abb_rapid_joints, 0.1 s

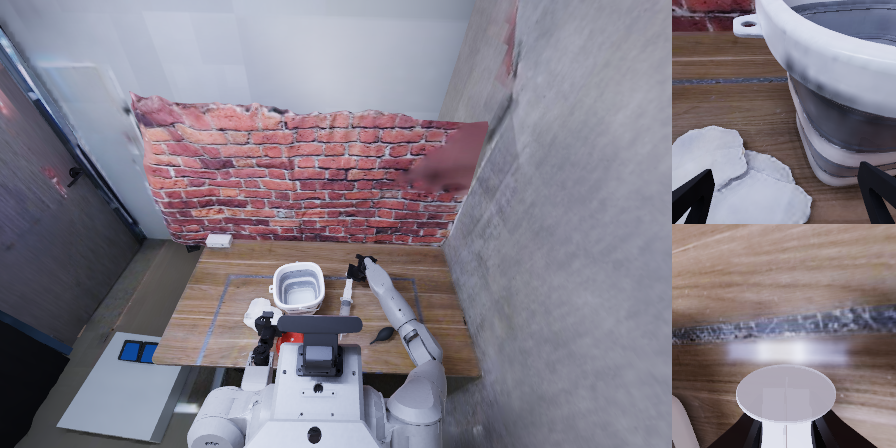R joints -36 -26 40 74 -116 -52 -56, 697 -118 71, 24 35 -91, -13 -91 -39, 28. L joints -31 4 2 -126 4 26 1, 449 237 132, 94 -2 -35, -2 -100 1, 89. Camera -93 -24 1308, 69 -1 -72, 1 -100 2
T_ROB_R: MoveAbsJ [-36.3,-26.0,39.6,74.1,-115.9,-51.7,-56.0], vmax, fine, tool0;
T_ROB_R: g_MoveTo 28.4;
T_ROB_L: MoveAbsJ [-30.5,3.8,2.1,-125.9,4.4,25.6,0.8], vmax, fine, tool0;
T_ROB_L: g_MoveTo 89.2;

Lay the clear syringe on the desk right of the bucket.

T_ROB_R: MoveAbsJ [-37.5,-25.5,41.7,70.3,-114.0,-52.0,-55.0], vmax, fine, tool0;
T_ROB_R: g_MoveTo 0.0;
T_ROB_L: MoveAbsJ [-30.7,3.8,2.2,-125.7,4.5,25.2,0.9], vmax, fine, tool0;
